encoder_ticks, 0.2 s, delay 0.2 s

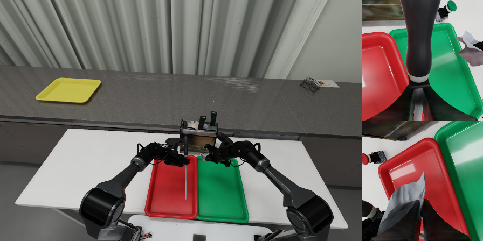R joints 30 91 -75 22 50 47, 312 -38 194, 27 50 -82, -32 -76 -57, 1. L joints -19 85 -56 -49 41 24, 296 73 177, 32 -60 -74, -35 -80 49, 10. Camera -120 74 894, 69 3 -72, 6 -100 1
2389,3087,1200,2299,2621,2581,1,1827,3018,1412,1491,2517,2316,10

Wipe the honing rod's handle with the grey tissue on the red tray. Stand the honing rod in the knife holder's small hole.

2384,3076,1172,2407,2561,2666,0,1797,2996,1465,1229,2368,2462,0
